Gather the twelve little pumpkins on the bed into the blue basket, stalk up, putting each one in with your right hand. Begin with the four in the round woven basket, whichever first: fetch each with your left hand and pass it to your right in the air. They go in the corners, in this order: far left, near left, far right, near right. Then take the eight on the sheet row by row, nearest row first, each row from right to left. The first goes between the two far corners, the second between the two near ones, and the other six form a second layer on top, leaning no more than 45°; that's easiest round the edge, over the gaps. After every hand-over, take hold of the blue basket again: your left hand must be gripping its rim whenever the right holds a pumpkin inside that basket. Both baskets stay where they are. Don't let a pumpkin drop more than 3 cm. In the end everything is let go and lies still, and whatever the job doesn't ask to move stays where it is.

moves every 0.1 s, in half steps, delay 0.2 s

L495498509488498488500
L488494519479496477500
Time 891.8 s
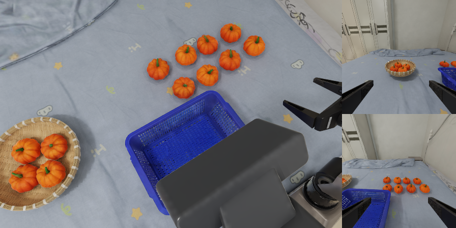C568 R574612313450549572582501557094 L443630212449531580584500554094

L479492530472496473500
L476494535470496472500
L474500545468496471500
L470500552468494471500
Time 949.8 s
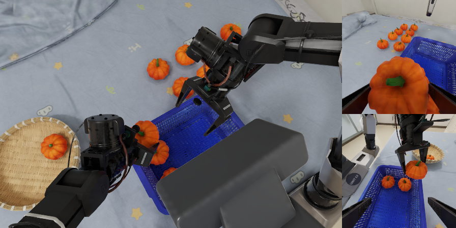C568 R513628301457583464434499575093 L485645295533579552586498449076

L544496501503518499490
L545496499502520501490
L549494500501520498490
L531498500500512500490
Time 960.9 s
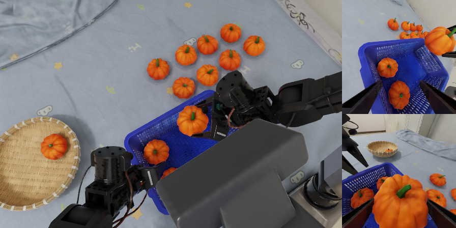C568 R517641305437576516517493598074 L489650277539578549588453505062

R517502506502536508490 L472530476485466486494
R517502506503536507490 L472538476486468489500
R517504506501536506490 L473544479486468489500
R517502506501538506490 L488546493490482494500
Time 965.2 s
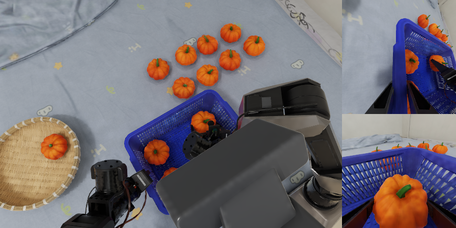C568 R528675314489566575599502513074 L483665273532581549573446542017

R504516500
R507510500499498497514
R504504500499498497511
R504502500498500499508
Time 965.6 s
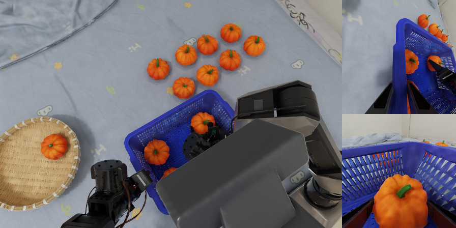C568 R528678314489566575599502513075 L483665273532581549573446542017

hold
hold
hold
hold
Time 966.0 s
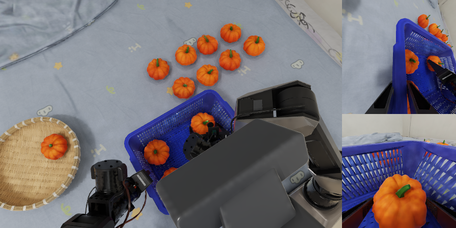C568 R529678314489566574599501513084 L483665273532581549573446542017

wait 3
R500478500 L499500502500502500535
R500456500 L499500502500500500535
R493434500501496503500 L501498503501500498528
R486424501502494504500 L501496506503500499508
R485434498501480503500 L494476499
R482448496499466502500 L489456491
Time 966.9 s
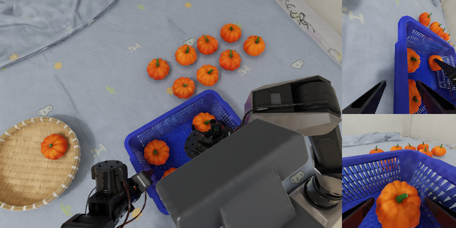C568 R530672314490567573599498515084 L483666272532582547573447543050

R490460494499464502500 L472442499509504501500
R493464493498464499500 L454440509514508504500
R491466495498464499500 L437456518515508507507
R489464495498464499500 L431468524516510508507
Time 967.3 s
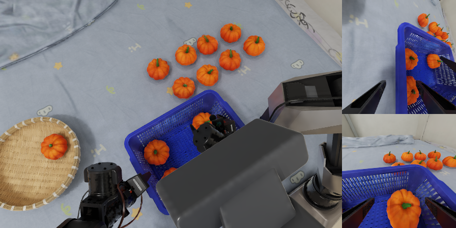C568 R527663313475568569592496538084 L480660270532583546575448541051

R492466498498464499500 L428480526515512509515
R492466498498464499500 L427486528514510511512
R494468499501466498500 L427492530514512511517
R492468498501466498500 L427496530514514511512
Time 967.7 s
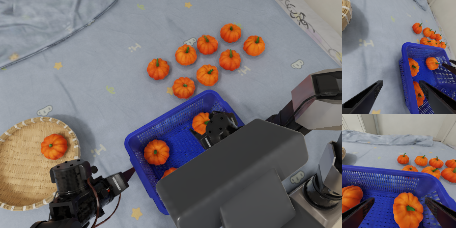C568 R524657311458571557578495563084 L467655273532581550582450528065

R493470496499464497500 L427502530513512510517
R492470498498464496500 L427504530514512511512
R488466500498466499505 L428506529514514511506
R488466500500466500505 L428506529514516511500
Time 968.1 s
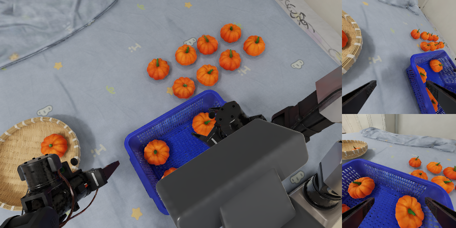C568 R523653309447573543557493582084 L454654278532578554588455514086

R488466500500464500505 L427508530513514513500
R488468500499464497500 L427508530513514513500
R487468502499466497500 L428508529513516510500
R487468502499466497500 L427508528513514510500
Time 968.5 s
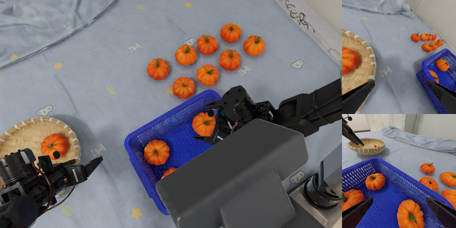C568 R521648307440576525531493595089 L442655283532576557592462498089

R488470500499466497500 L426510529514514511500
R488470500499466497500 L428512529514514511500
R487470499499464497500 L428514529512514512500
R486470501499464497500 L427514528512514512500
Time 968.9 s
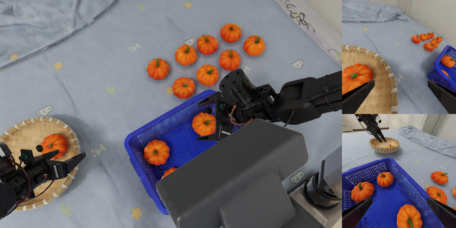C568 R520643306438578508504494600090 L429656288534573560594470484089

R486472501498464496500 L427514528513514510500
R485476498498464496500 L428518526511512509500
R487486502499480497500 L453516518507506504500
R489488503499484497500 L462520516507506504500
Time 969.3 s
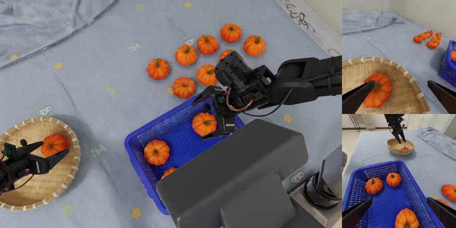C568 R518637304441580487473495596090 L414657293535571562593480470089

R490486496499476497500 L463520515509508505500
R488484500499478497500 L457520516507506507500
R492492502499488497500 L471518508503504502500
R489490498499484497500 L487510506
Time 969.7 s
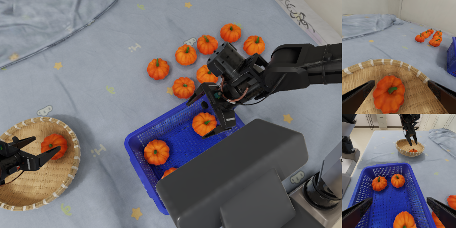C568 R517635303445581480461496592090 L409660296535570563593484465089

R489484495499476497500 L493502503
R487482499499476497500 L496498502
R488488497499482497500 L496496502
R488490497499484497500 L496496502
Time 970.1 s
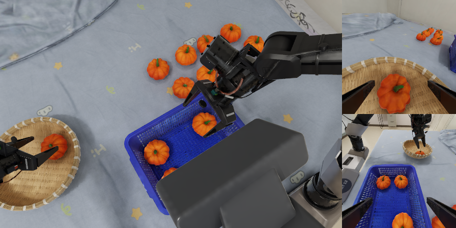C568 R516632302450582472448497586090 L407662296536570562592484464089

R489488495498482499500 L496496502
R489488498498484499500 L496496502
R489492498499486497500 L496498502
R491496499500492500500
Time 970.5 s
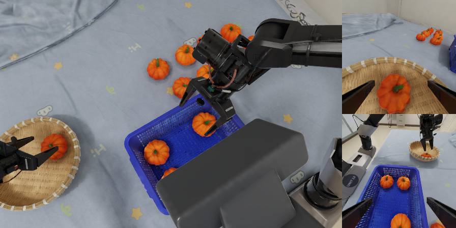C568 R515629302455583466438499579090 L407662296536569562592484464089

R494500499
R497500498
hold
hold
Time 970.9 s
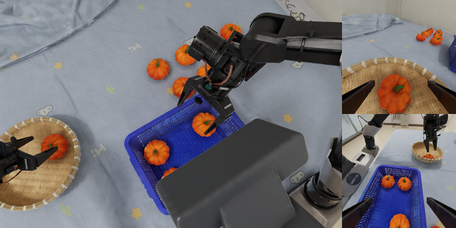C568 R514628302457583464435500576090 L406662296536569563592484464089

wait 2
L497528498
L495554497
L497574493
L501584491
L502572492
L504558493
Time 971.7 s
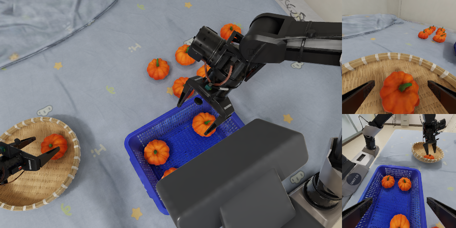C568 R514628301457583464435500576090 L405670297535568564592487464089

L505540496
L504530498
L504516498
L504510498
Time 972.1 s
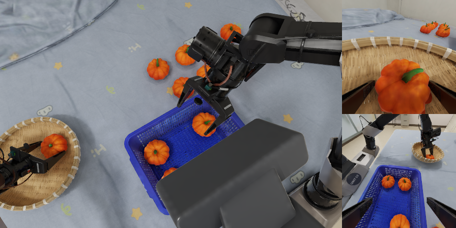C568 R514628301457583464435500576090 L404679297535569564592486464089

L506504499498500499460
L506502499500500500460
L504502498500500500460
L504502498498500499460
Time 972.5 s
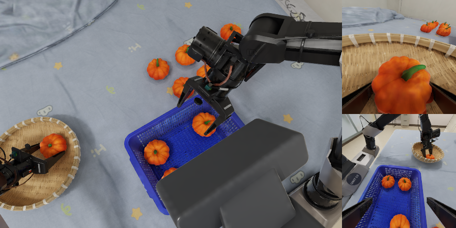C568 R514628301457583464435500576090 L404680297535569564592486464078

L504502498498500499460
L503502499498500499460
L506484499
L506468499
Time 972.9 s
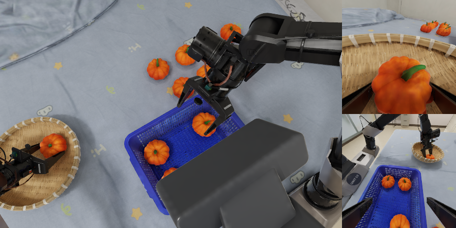C568 R514628301457583464435500576090 L404680297535568564592487464077

L503444499
L500422504
L497408505
L495408504
